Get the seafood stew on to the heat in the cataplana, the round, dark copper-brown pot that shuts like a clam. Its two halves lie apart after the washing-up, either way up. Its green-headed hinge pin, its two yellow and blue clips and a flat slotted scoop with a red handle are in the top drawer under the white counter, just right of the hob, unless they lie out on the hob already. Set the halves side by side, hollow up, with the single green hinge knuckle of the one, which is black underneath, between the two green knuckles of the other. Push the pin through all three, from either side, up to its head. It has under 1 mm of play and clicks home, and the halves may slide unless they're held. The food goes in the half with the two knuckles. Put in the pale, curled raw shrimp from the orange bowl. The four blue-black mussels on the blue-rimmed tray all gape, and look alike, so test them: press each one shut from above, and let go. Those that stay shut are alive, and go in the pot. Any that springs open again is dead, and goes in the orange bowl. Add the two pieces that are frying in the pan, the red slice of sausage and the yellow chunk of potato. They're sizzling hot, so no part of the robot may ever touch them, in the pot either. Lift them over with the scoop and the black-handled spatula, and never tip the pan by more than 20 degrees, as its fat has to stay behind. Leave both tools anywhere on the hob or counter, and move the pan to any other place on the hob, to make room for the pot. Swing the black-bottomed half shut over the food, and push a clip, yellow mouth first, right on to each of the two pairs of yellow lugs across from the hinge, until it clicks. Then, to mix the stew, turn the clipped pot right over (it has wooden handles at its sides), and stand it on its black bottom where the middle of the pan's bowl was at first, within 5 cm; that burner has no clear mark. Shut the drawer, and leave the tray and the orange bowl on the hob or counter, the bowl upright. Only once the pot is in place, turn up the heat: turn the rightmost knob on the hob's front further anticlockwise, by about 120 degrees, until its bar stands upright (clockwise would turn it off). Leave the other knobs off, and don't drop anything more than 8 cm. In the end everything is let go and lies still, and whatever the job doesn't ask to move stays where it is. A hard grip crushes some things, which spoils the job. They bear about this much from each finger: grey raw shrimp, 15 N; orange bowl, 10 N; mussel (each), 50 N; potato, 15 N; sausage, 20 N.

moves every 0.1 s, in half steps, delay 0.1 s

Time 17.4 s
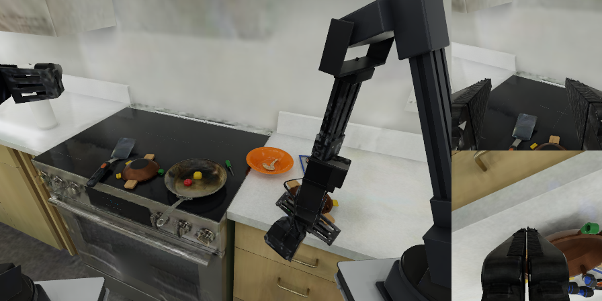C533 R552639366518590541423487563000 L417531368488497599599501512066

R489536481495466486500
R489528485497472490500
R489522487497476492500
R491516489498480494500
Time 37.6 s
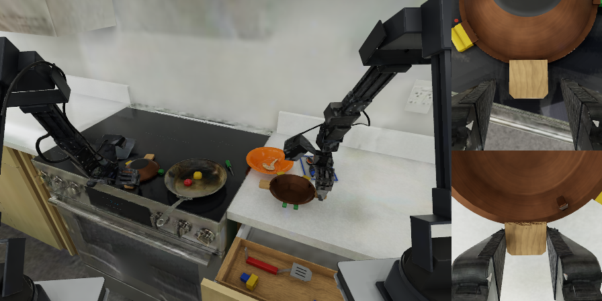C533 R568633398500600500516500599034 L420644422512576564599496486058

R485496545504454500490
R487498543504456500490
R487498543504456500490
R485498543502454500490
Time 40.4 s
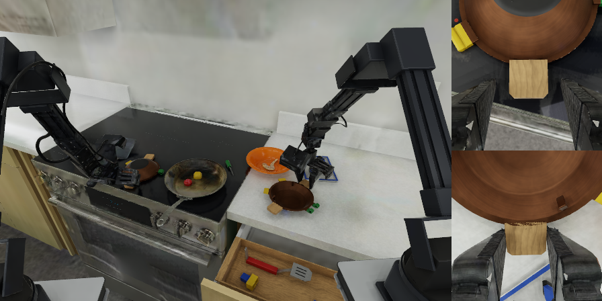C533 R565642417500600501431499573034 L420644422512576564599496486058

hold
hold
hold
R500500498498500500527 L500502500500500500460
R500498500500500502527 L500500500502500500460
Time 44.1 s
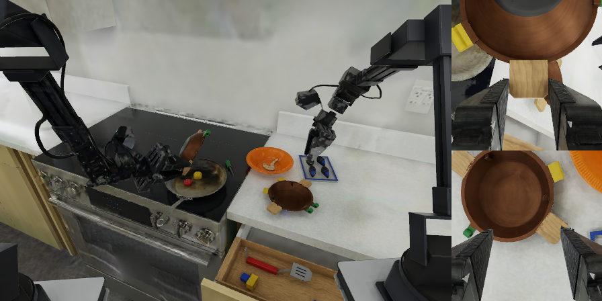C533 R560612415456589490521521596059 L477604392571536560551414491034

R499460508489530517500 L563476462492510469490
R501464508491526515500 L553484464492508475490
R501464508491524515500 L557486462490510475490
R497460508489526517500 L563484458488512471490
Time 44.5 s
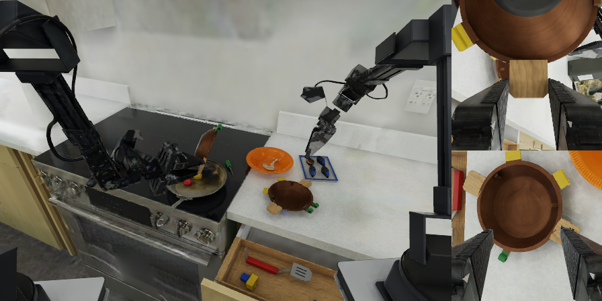C533 R559608414447584489532531590059 L486600388579526555535407492034

R501464508491524515500 L553488464490510475490
R499462508489524517500 L557486462492512475490
R497460508485526519500 L559482462490512471490
R500464506489522515500 L552486468492512475490
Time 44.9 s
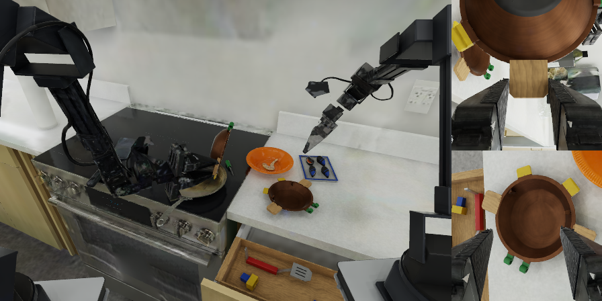C533 R557603414437577489541545580059 L498596380587513547516401497034

R500466506487522517500 L556482468492514475490
R498462506482524521500 L560478468492514471490
R498468504485520517500 L550484472494512477490
R498472504485520519500 L554482468494514475490
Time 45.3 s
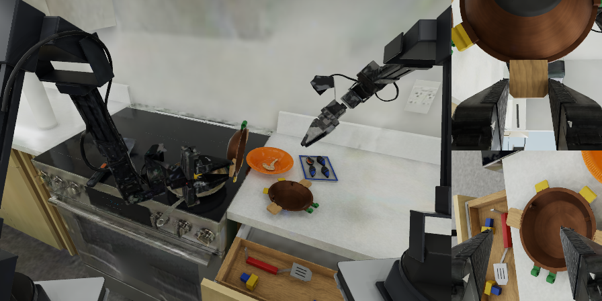C533 R556599413429570489544555571059 L506592375591503541502400501034

R496472502480522521500 L560478468492516471490
R498478502485518517500 L550482474494514477490
R498480502480518521500 L527492484499508488490
R496478500474520524500 L510498497
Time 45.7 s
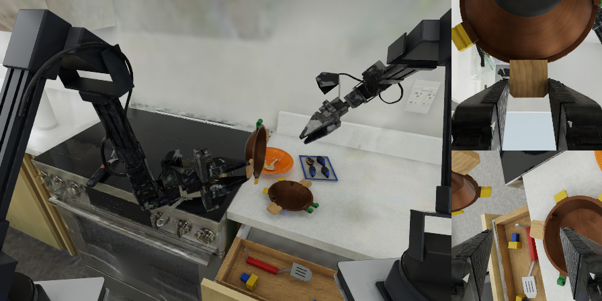C533 R553595413421560489544569557059 L514589371594492533490401505034

R496474500470520528500 L502500502
R496474502470522528500 L500504502
R494476504470520528500
R494476502468518528500
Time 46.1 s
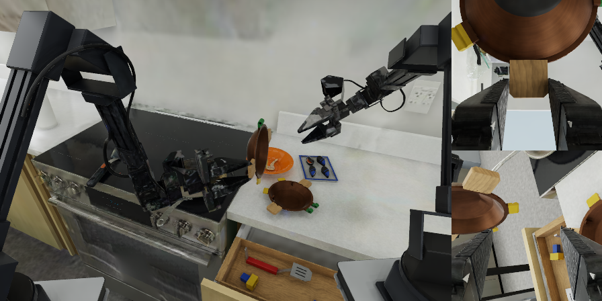C533 R551591412412546488539584539059 L514589371594491534489401505034

R488478497468514528500
R484478497470512528500
R488484497478508520500
R490494495479506519500
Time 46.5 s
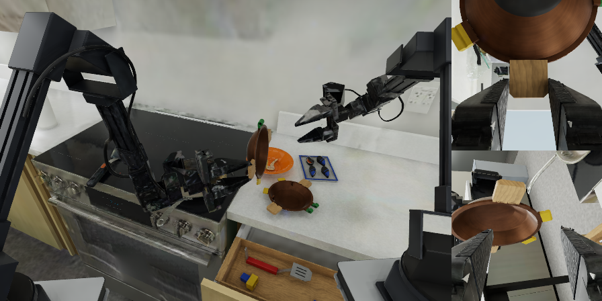C533 R548588411406530486527594519059 L515590371594491534489401505034

R488500495477506518500
R488504495477504518500
R486504493477502518500
R484504493477502516500
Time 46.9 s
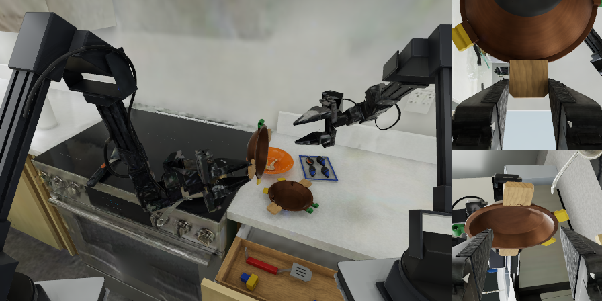C533 R546589410403519485519598504059 L515590371594491534489401505034

R482502495479502517500
R486504495483502515500
R490502497489502509500
R496500498496502506500
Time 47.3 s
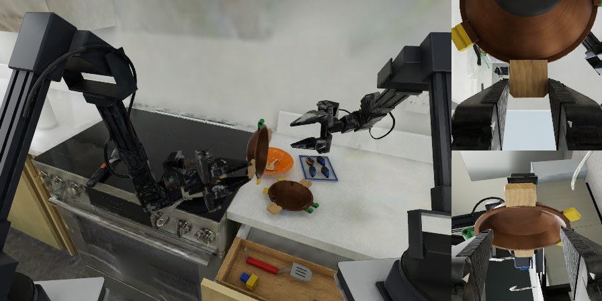C533 R544589409402512484513599495059 L515589371594491534489401505034

hold
hold
hold
hold
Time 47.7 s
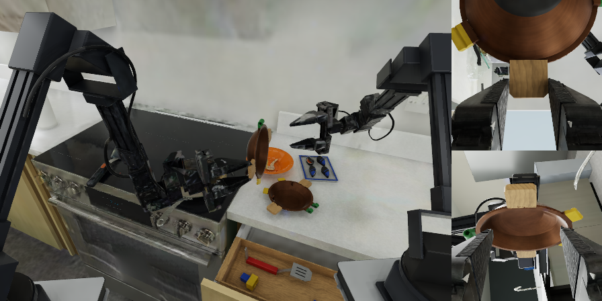C533 R544589409402511484512599494059 L515589371594491534489401505034

hold
hold
hold
hold
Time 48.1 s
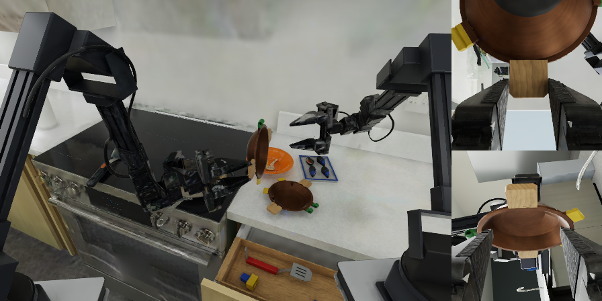C533 R544589409402510485511599494059 L515589371594491534489401505034

R472498502502500498495
R450498502502500498495
R440496504
R456492503
R468490502
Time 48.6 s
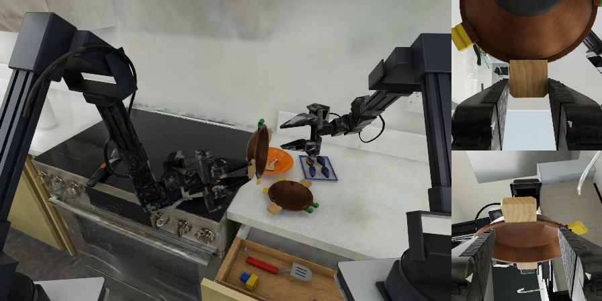C533 R535591409402510484512599494055 L515590371594491534489401505034

R474490500
R472490500
R474488500
R478484502506498498500
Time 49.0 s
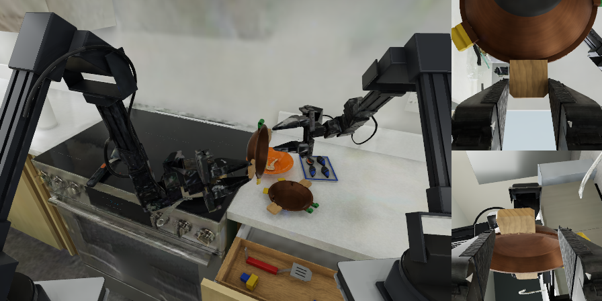C533 R531592408402510484512599493055 L515590371594491534489401505034

R482484503506500498500
R482484503506500498500
R482484503
R482484501
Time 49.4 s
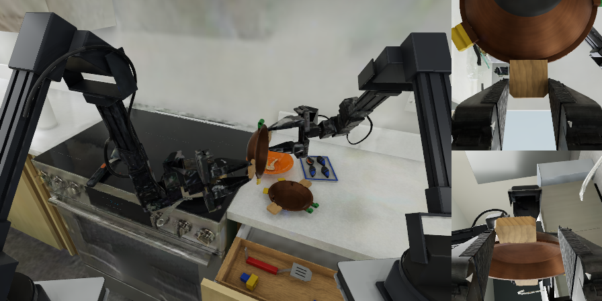C533 R528592408402511484512599493055 L515590371594491534489401505034

R488484501
R496484504
R498484504
R500484504
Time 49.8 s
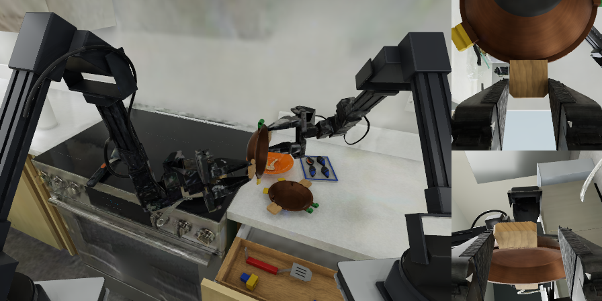C533 R527592408402511484512599493055 L515590371594491534489401505034

R500484504
R498484504
R500488502
R500494502
R500496502
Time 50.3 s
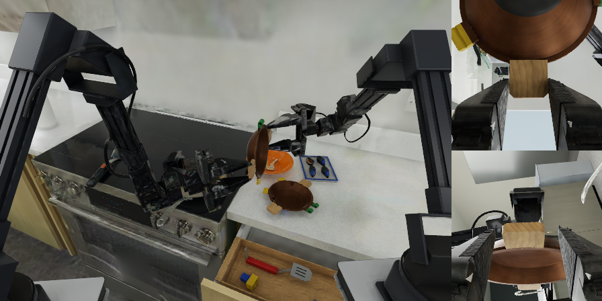C533 R527590408402511485512599495055 L515590371594491534489401505034

hold
hold
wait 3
R500500500500500500460
R500500500500500500460
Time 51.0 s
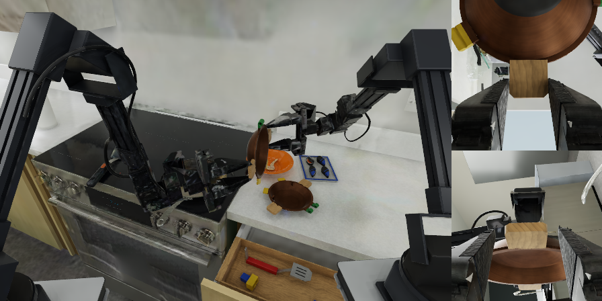C533 R527590408402511485512599495038 L515590371594491534489401505034

R500500500500500500460
R500500500500500500468
R500500500500500500467
R500500500500500500467
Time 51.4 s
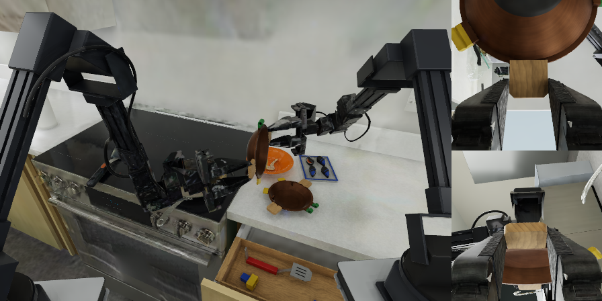C533 R527590408402511485512599495034 L515589371594491534489401504035

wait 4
L500500500500500500521
L500500500500500500521
L500502498498500500517
hold
hold
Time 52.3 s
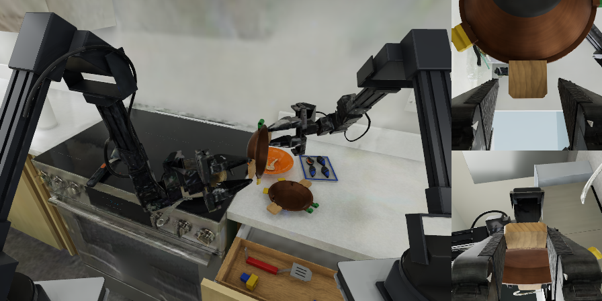C533 R527590408402512485512599495034 L514589371594491534489401504053

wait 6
L473504490
L443508480
L427512479
R525516494491500487490 L442516492509492509500
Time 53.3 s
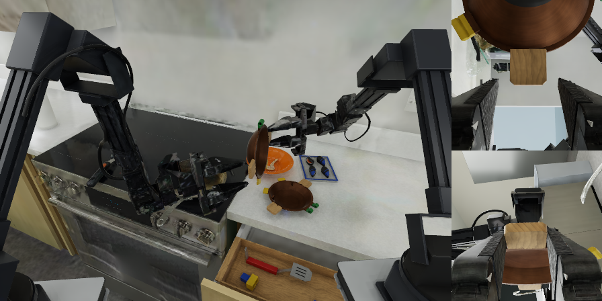C533 R527590408402512484513599495034 L507590369594491534489401504053

R549530488482500475490 L468524496517488517500
R569542483477500464490 L494528496524490524500
R583546486477504460490 L504530500528488528500
R585546484477504460490 L514530503530490530500
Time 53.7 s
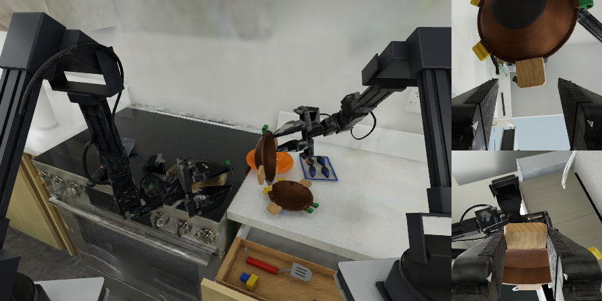C533 R536597405406529480532593483034 L505595370591498541503401488053

R582546482477504458490 L520528505530492530500
R580546482477504458490 L522530506530494530500
R582546482479506458490 L521528510530494528500
R582548482479506458490 L523528512532494528500
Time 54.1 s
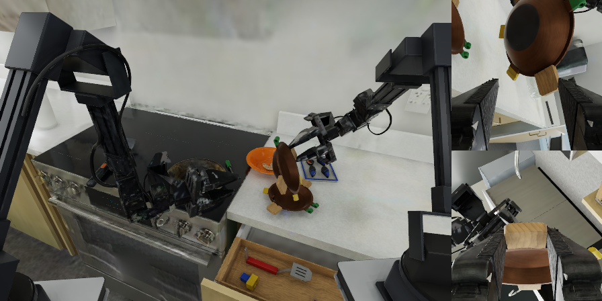C533 R547604402414546477551582473034 L507600370589506545520406473053

R584548482479506456490 L525530512532494530500
R584548480481506457490 L525532512532496530500
R586546482483506457490 L525532512530496530500
R586546482483506457490 L523534514530496530500
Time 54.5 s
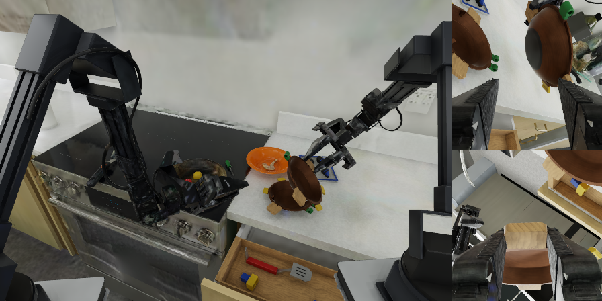C533 R561613398429564471570560462034 L512606373585514551540421454053

R588546482483506457490 L525534512530498532500
R588546482483506457490 L525532512530500532500
R590548482483506455490 L525534512528498532500
R563534489490504469490 L518522507519500519500
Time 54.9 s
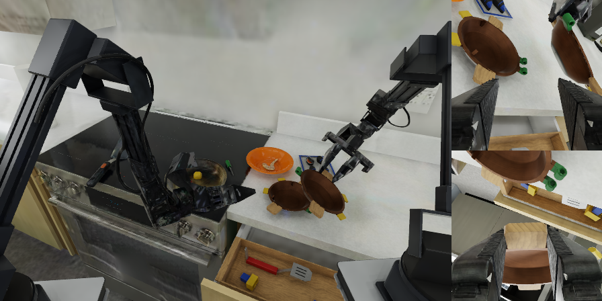C533 R572618395444576466580540456034 L515611375581521554554437444053

R563538487490504469490 L520522505519500519500
R573546485487506465490 L519526513522500526500
R559538486490504473490 L517518509517500519500
R563544483488504471490 L520520507517502521500
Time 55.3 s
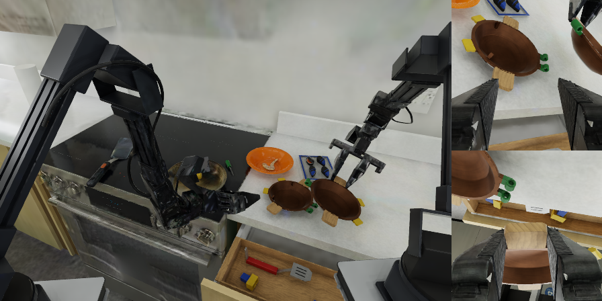C533 R582623393459583463586522454034 L518615376578525557562453437053

R572550481487504465490 L521524512522502526500
R574564479487504465490 L525530512524502530500
R566568481490502469490 L527530510522502530500
R547554485491500479490 L520520507515500519500
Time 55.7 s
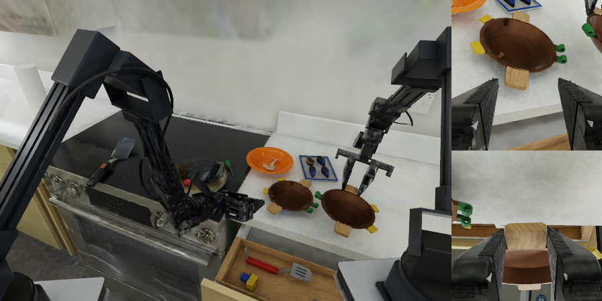C533 R590630391472587459588506453034 L521620378574530560567472431053

R531552490495502490490 L516516507513500515500
R521552493496504494490 L516514507511502515500
R517554491496504496490 L516512507511502515500
R515548493 L516510503509502513500
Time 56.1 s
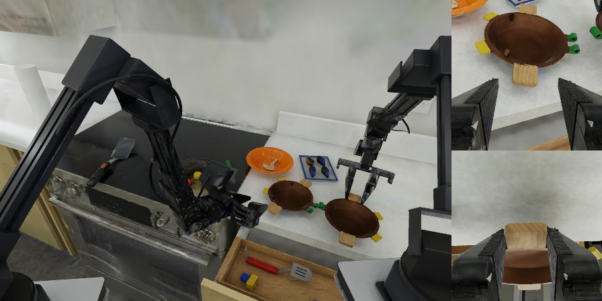C533 R592636391475587457588502453034 L522623379571533562569484430053

R517542493 L512510503507502509500
R515530493 L514510503507502509500
R517522493 L514510505507502511500
R515516493 L516510505509502513500
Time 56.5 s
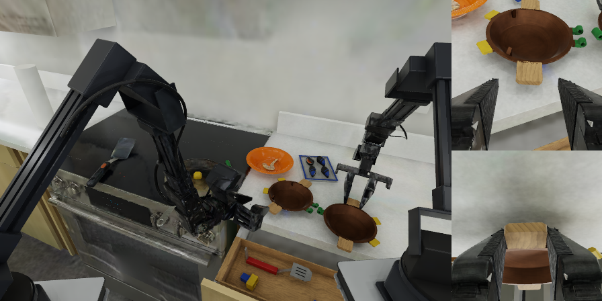C533 R592639391475587457588502453034 L523625380569535563570492429053

R515516493 L516510503509502513500
R515516493 L518510503507502511500
R515516491 L514504503506502506500
R511512493 L510500501
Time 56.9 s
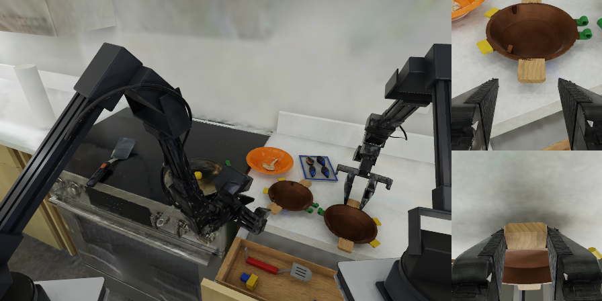C533 R593641391476587457588501453034 L525627381567537565569500428053

R508506497 L508498501
R504502498 L508498499
L508496501
L506496498
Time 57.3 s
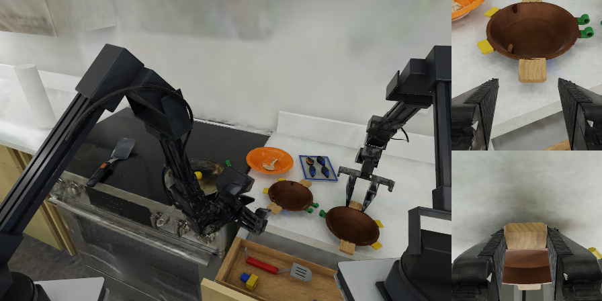C533 R594641390476587457588500452034 L525627381567537565569501428053

L506498498
L506496500
hold
hold
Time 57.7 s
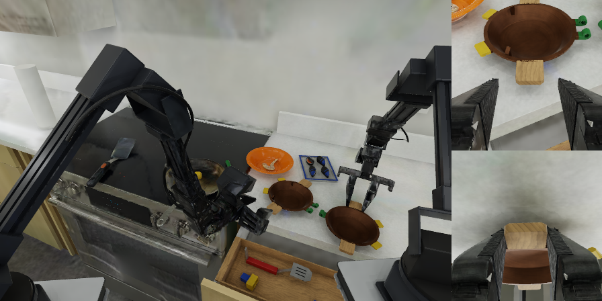C533 R594641390476587457588500452034 L526627381567537564569501428053

hold
R500500500500500500521 L509524511
R500500500500500500521 L523552520
R500500500500500500518 L524566522498502500500
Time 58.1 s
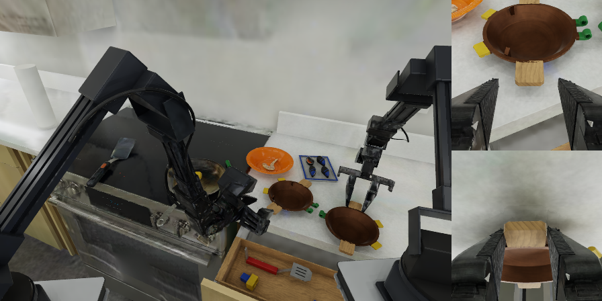C533 R594641390476587457588500452051 L528630383567536565569501428053

L536554531
L545542543
L547536549
L529520536
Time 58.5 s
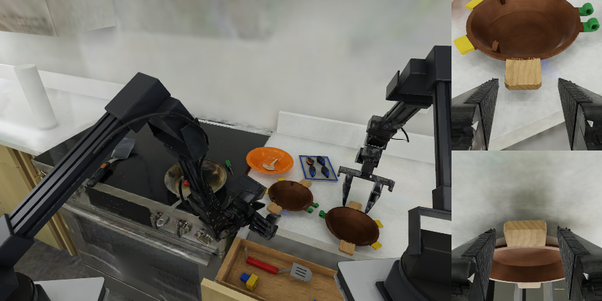C533 R594641390476587457588500452054 L537639389568537563568501426053

L509508519
R501474514 L499502510
R502448530502498498500 L497500508
R501438536 L495500508
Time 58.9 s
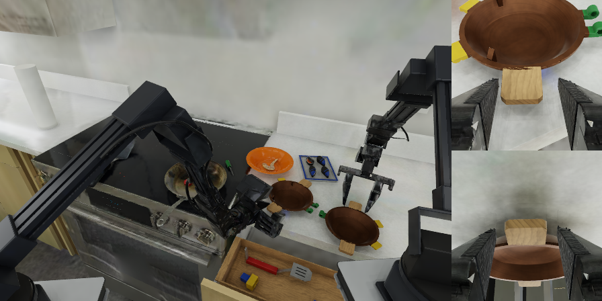C533 R595639391476586456588500452054 L538640390568537563568501426053

R477440544515488491500 L495498508
R452448549523478486500 L495500508
R449464538521480487500 L498498504
R437470534521478489500 L498498504
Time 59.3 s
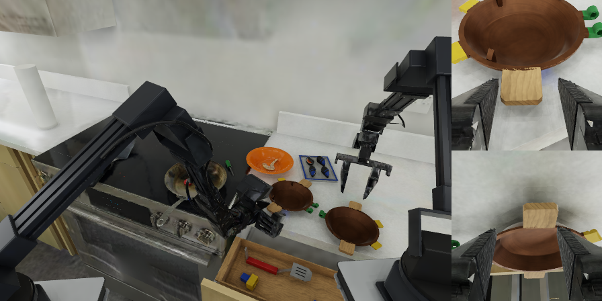C533 R589632399485592463591498459054 L538640390568537563568501427053

R435470533523476490500
R448472530519480489500
R435474533521476491500
R429474535523476492500
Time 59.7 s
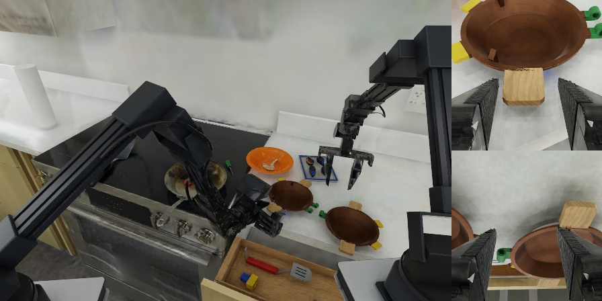C533 R582630403493595470595497468054 L538640390568537563568500427053

R433474535523478494500
R429476537525476494500
R425478539527476492500
R438480532523480494500
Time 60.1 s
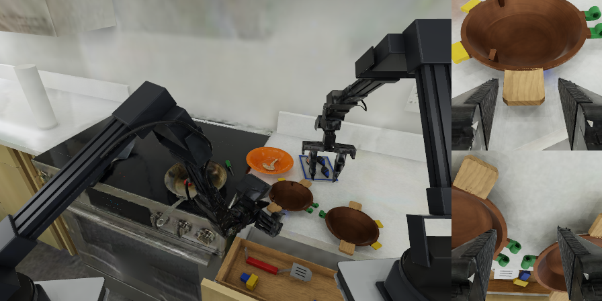C533 R571628409501599483598496480054 L538640390568537563568500427053

R432480531524478496500
R429480537526478496500
R435482533524480496500
R427480537526480498500
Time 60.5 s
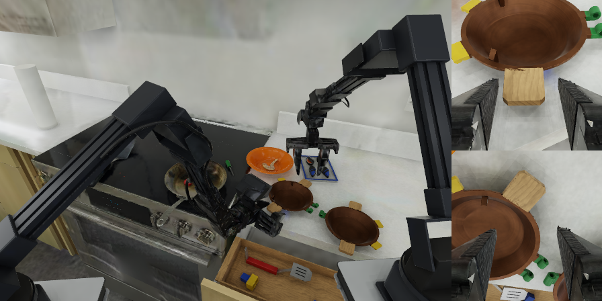C533 R561627415505600496599495490054 L538640390568537563568500427053

R421480538526478500500
R425480537526480500500
R421480538528480502500
R417480544530480502500
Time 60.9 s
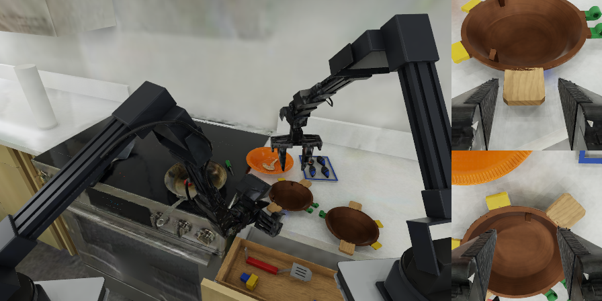C533 R549627422505599512600495501054 L537640390568537563568500427053

R421480542528480502500
R419480542528480504500
R413484544528480504500
R427488537524484504500
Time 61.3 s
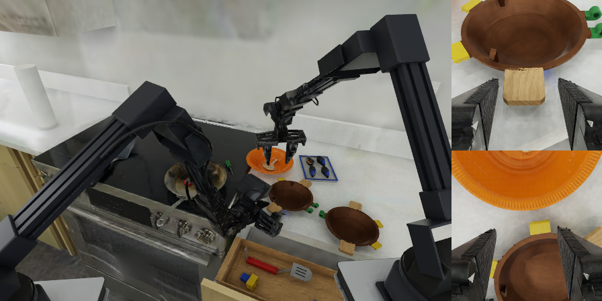C533 R539624428502597526599496509054 L537640390568537563568500427053

R423496533522482506500
R417500536524482506500
R417502536524482506500
R413502536524482508500
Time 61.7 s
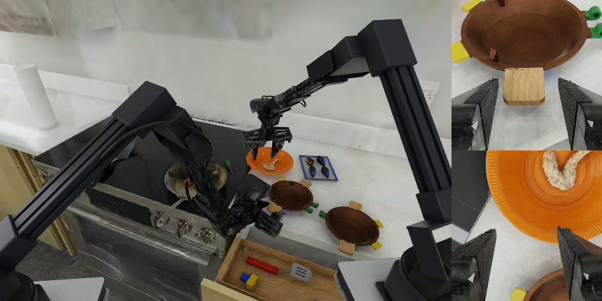C533 R528625434497593538598497517054 L537640390568537563568500427053

R411504538524482508500
R417504536522484508500
R434502523516488507500
R440500520514488507500
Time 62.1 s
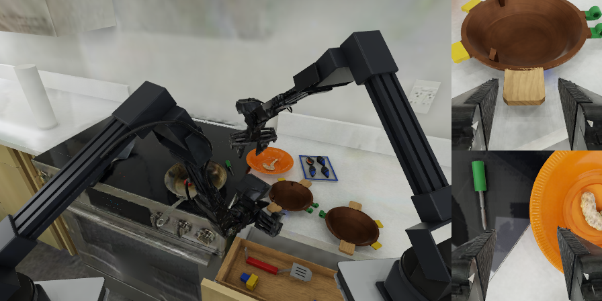C533 R517627440490588547597498524054 L537640390568537563568500427053

R449498518514490505500
R449498516514490505500
R451496512512490505500
R453496509510492505500
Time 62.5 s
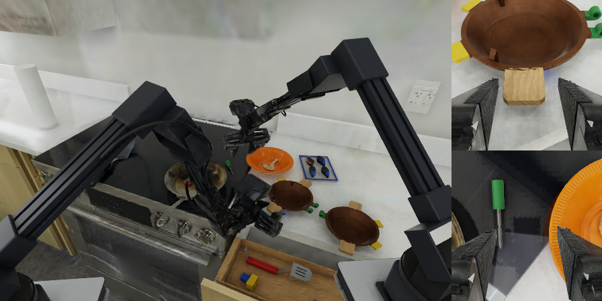C533 R511628444486584552596499528054 L537640390568537563568500427053

R459494509508492505500
R463496507508494505500
R463494507508492503500
R462494505508492503500
